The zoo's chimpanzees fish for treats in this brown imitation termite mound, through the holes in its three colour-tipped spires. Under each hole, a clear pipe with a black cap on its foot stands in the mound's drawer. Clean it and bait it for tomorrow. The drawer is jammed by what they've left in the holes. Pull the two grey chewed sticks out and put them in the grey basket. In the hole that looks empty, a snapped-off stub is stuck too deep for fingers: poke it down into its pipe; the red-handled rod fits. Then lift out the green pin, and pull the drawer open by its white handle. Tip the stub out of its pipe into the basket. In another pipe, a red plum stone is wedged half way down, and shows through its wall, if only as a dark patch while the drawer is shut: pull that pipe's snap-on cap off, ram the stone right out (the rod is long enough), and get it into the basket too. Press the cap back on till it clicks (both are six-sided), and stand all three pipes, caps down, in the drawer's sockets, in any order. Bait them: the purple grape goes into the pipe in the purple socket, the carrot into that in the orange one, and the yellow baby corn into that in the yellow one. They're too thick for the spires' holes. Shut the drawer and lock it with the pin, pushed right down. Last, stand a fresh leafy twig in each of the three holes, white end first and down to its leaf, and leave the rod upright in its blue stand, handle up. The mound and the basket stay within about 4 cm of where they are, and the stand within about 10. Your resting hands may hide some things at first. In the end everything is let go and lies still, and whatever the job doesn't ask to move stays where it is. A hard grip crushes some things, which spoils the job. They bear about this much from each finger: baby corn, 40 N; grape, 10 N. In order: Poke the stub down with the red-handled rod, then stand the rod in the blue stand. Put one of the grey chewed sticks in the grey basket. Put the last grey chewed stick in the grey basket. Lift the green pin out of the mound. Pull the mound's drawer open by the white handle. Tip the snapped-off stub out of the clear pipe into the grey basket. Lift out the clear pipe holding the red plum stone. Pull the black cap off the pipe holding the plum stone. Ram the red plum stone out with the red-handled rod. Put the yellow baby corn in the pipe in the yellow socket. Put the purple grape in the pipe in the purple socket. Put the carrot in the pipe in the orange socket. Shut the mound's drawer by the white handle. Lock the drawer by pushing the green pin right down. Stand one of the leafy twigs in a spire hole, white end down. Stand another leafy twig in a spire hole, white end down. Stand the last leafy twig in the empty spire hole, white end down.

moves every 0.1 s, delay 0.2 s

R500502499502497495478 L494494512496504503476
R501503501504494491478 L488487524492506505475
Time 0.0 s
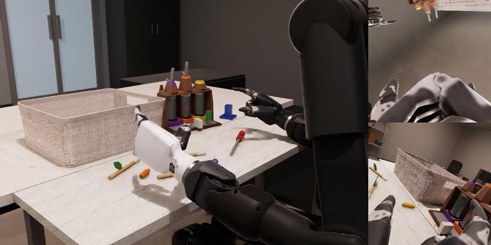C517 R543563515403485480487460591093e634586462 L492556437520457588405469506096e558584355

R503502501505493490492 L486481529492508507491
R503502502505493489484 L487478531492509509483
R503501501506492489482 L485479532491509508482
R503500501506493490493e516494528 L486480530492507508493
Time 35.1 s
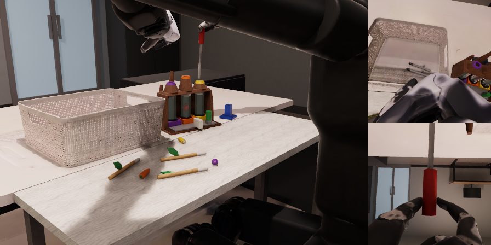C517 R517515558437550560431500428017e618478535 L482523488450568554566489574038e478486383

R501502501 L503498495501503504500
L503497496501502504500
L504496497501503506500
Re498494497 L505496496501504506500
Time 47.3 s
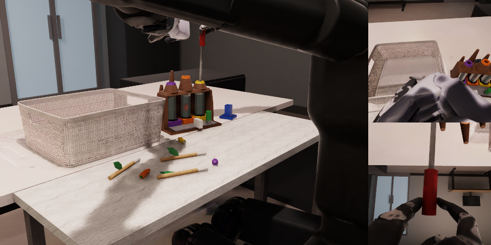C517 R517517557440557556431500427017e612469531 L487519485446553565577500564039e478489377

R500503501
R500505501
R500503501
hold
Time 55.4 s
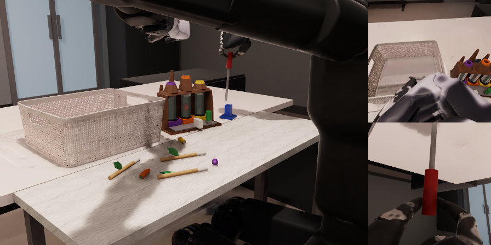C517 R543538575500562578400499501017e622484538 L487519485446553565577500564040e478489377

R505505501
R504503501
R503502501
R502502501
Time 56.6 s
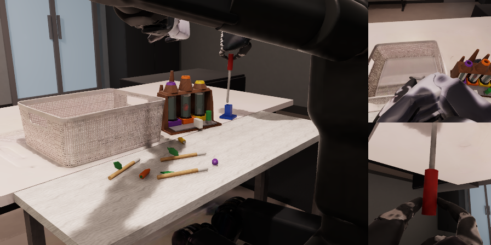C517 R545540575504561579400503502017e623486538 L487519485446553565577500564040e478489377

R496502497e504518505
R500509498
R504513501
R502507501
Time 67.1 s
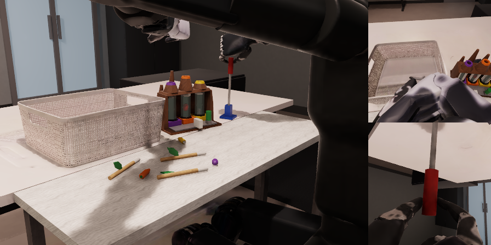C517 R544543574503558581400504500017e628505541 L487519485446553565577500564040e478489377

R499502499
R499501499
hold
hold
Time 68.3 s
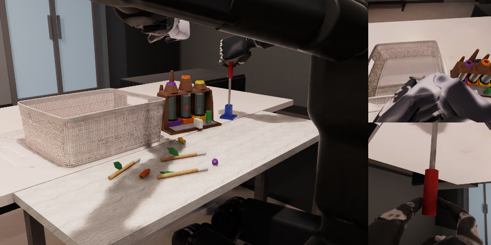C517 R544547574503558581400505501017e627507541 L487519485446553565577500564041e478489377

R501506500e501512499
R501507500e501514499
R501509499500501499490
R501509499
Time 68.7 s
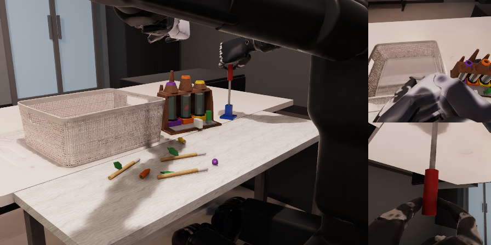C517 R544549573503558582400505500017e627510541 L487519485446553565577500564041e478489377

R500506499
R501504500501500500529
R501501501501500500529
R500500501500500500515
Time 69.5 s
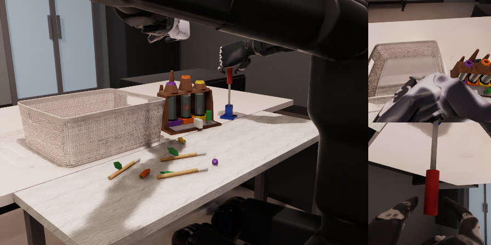C517 R544552573504557582400506501033e626512541 L487519485446553565577500564041e478489377

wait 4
R500483500
R500468499
R494473487500496499500
R488485474500492498500
R491497479499494497500
R487504478499493499500
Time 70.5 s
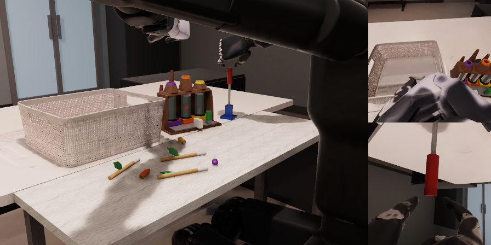C517 R543545570503558582400507498033e626509541 L487519485446553565577500564041e478489377

R481506474500490502500
R478509469500488503500
R477512468499487503500
R478517469499486502500
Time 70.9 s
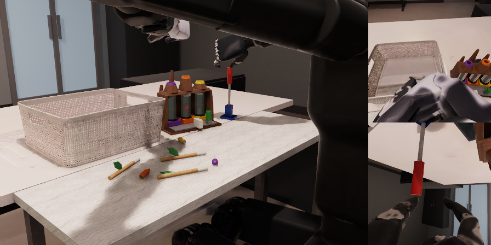C517 R538546563496558581401508489033e624509541 L487519485446553565577500564041e478489377

R482516473499488501500e493517498
R485523478498489500500e495520497
R486531481498487500500
R491530486498490499500
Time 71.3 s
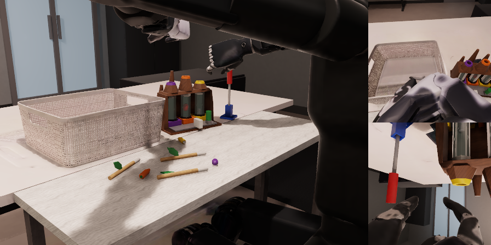C517 R529550551478558579405504470033e621514540 L487519485446553565577500564041e478489377

R496533492498491497500
R495536493499490497500
R496540495499490497500
R497542495498491497500
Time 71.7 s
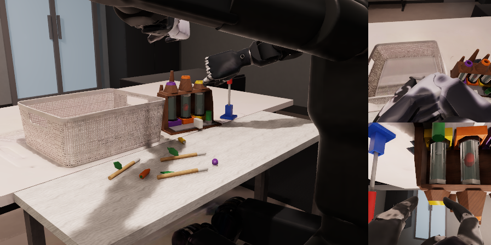C517 R524560546465559573411503455033e620520539 L487519485446553565577500564041e478489377

R498542496498492497500
R500532497499495498500
R501527497
R500525498
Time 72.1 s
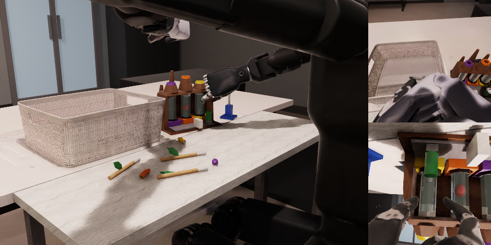C517 R523574544458561568417505445033e619526538 L487519485446553565577500564041e478489377

R500520498
R501514497
R500509497
R500508498
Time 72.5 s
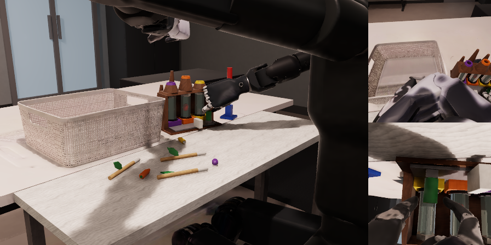C517 R523582544458561567417505444033e618530536 L487519485446553565577500564041e478489377

R500505498499499500463
R500503499499499500463
R500502500500500500489
R501501500500500500489
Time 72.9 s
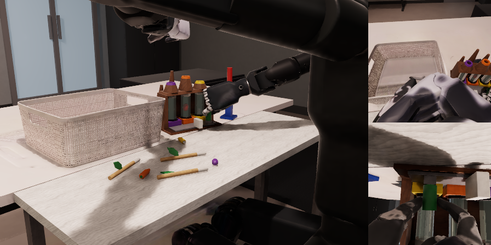C517 R523583544458561567418505443017e618531536 L487519485446553565577500564041e478489377

R501501499500500500489
R501492500
R501483502
R500472502
R500465502e506484506
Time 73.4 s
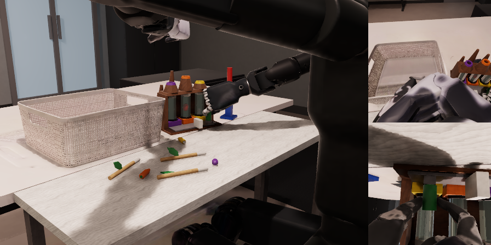C517 R523583544458562566418505443017e618531536 L487519485446553565577500564041e478489377

R499472503e505490504
R500486503
R501497502
R501499501
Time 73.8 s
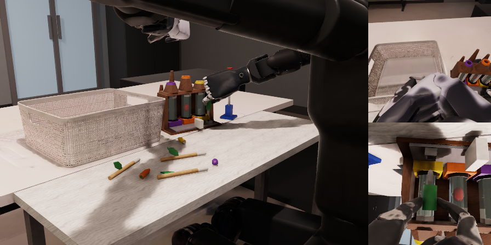C517 R523574544457561566418504443017e620527537 L487519485446553565577500564041e478489377

R501499502
R501499501
hold
hold
hold
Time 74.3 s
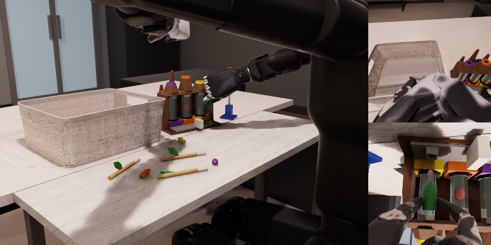C517 R523573544458561567418505443017e620526538 L487519485446553565577500564041e478489377

R499477503500502500490
R498454505
R493434508502502502490
R492429511503502503490
R488437514502501503490
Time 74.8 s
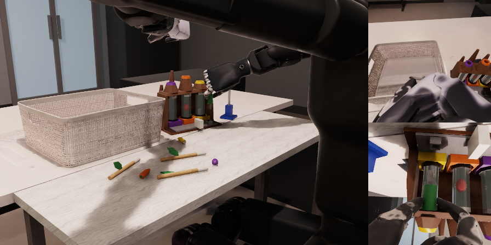C517 R524569544461564566417506445017e620523539 L487519485446553565577500564041e478489377

R485443519501500503490
R484462524502499502490e489465500
R486477523502498502490e489471499
R489486520503498501490
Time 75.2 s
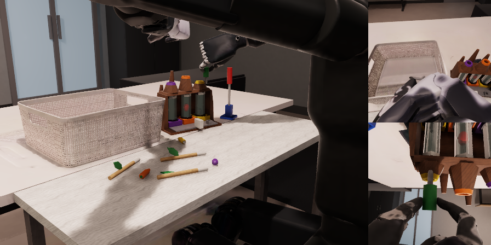C517 R519546549460563566416505445017e618509540 L487519485446553565577500564041e478489377

R491489516
R493494508
R495502502e494488498
R497507499e495488498
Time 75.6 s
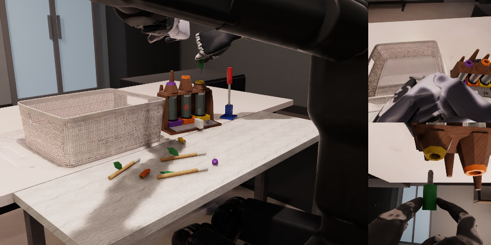C517 R517541557459562567417504445017e616503540 L487519485446553565577500564041e478489377

R498504500
R496500499
R497502499
R497505498
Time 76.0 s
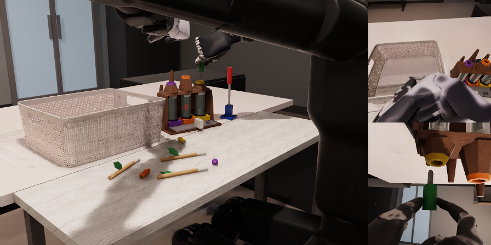C517 R517544558459562567417506444017e614500539 L487519485446553565577500564041e478489377

R497507499e496496499
R498505499e496495499
R498501499
R497497498
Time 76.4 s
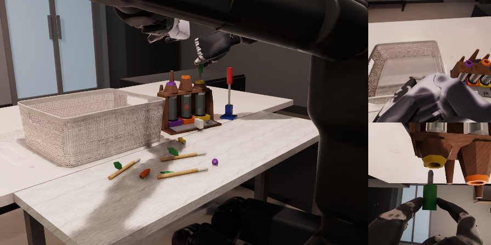C517 R516546558459562567417505444017e614500539 L487519485446553565577500564041e478489377

R497498498
R498499498
R498499498
R498499499
R498499499
hold
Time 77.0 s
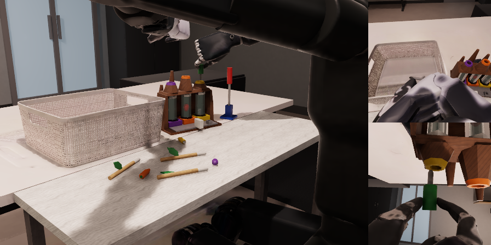C517 R516546557459562567417505444017e614499539 L487519485446553565577500564041e478489377

hold
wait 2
R500503500
R500505500
R501508500
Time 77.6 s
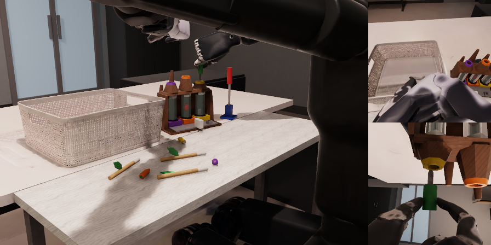C517 R516546557458561567417505444017e613499539 L487519485446553565577500564041e478489377

R502509500
R502510501
R502511500
R501508500e498499499
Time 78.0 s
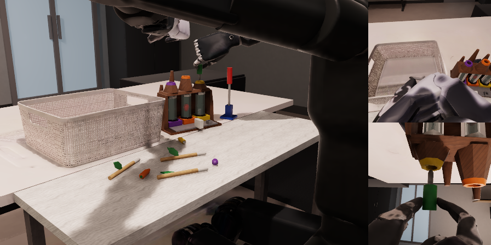C517 R515546557458561567417504444017e613500539 L487519485446553565577500564041e478489377

R501506500e498497499
R501502500
R500498501
hold
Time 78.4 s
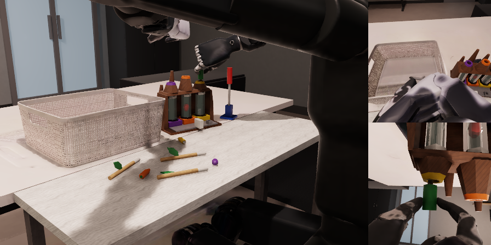C517 R516550557458562567418505444017e613501539 L487519485446553565577500564041e478489377

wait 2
R501503501
R500506501
R500506500
R500504499500499499525
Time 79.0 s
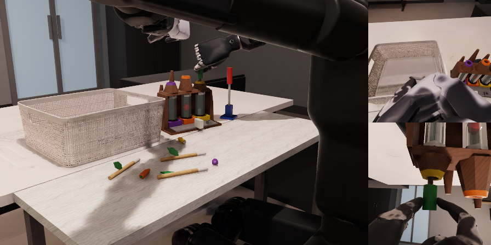C517 R516549557458561567417505444017e612500539 L487519485446553565577500564041e478489377

R501504499500499499525
R501503500500500499512
R501503500
R501503500
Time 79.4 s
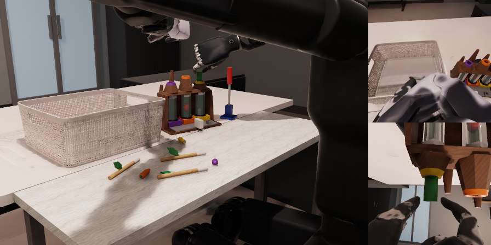C517 R515549557457561567417504444028e612500539 L487519485446553565577500564041e478489377

R500503499
R501502500
R500502500
hold
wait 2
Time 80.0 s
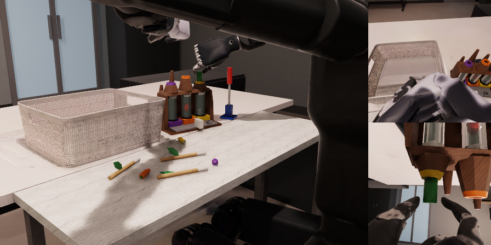C517 R515550557458561567418505444028e612501539 L487519485446553565577500564041e478489377

hold
R501486498500500501500
R501471496
R502486487499501502500
R500501480499502505500
R501519473498501504500
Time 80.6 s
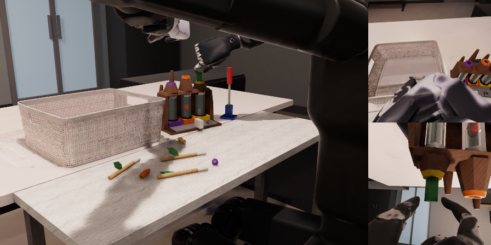C517 R516548556459562567417506444028e613500539 L487519485446553565577500564041e478489377

R504532472
R503534472
R502535472
R501525479
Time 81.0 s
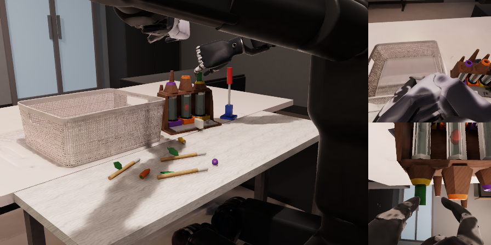C517 R516552547457560568416501446029e613503539 L487519485446553565577500564041e478489377

R500525479e498526498
R500526478498500501500e498532497
R501535472496500500500
R502527479
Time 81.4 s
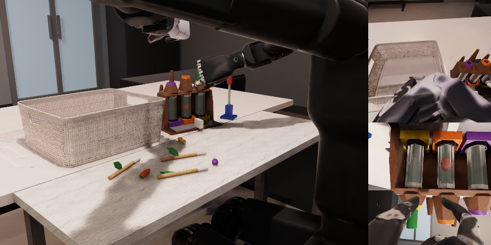C517 R517562540457559568416501446029e611511539 L487519485446553565577500564041e478489377

R500526481
R499527484e500535492
R500530483e502539491
R503529485497501500500
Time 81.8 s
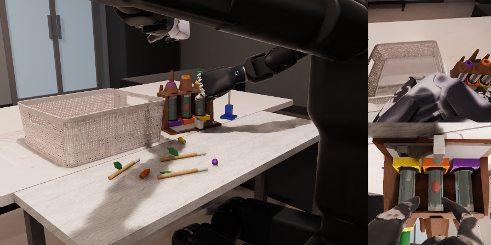C517 R517571533456560567417500445029e610520537 L487519485446553565577500564041e478489377

R501525493
R498518500
R496514502e502518494
R496510502e504518494
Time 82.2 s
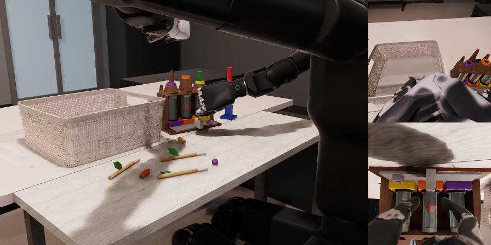C517 R517581529457561566416500445029e610531534 L487519485446553565577500564041e478489377

R498510500
R499510501
R498507502
R498504502
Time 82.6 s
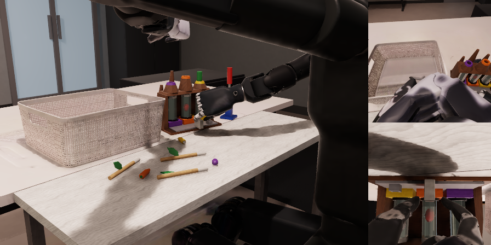C517 R516585530457561566416500445029e610536532 L487519485446553565577500564041e478489377

R498503501499499500500
R497503501e502509497
R498502502500500500467e503508497
R500502500499501501467
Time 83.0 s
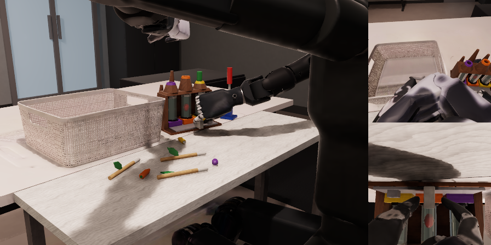C517 R515587530456561566417500444029e610537532 L487519485446553565577500564041e478489377

R500501499499500500493
R500501499499500500492
R500501499499500500492
hold
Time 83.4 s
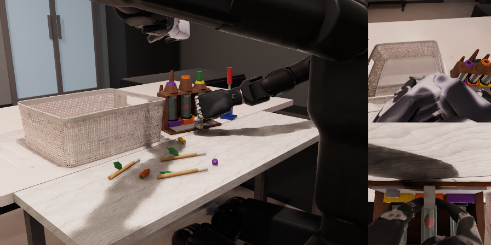C517 R515587531456561566417500445013e611539531 L487519485446553565577500564041e478489377

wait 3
R509500488
R515500480
R515500482
R512500486
R511500487e510511497
R510500487e510512496
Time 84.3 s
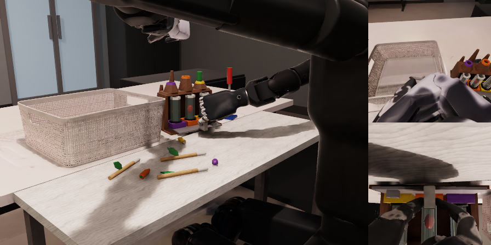C517 R519587525456562566416499445014e613541531 L487519485446553565577500564041e478489377

R510502489
R508501492
R505499495
R505500496
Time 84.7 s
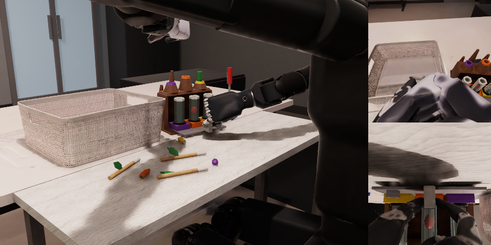C517 R522587521456562565417499445014e616544530 L487519485446553565577500564041e478489377

R505500495
R506500494
R506500494e505507497
R504500497e505507497
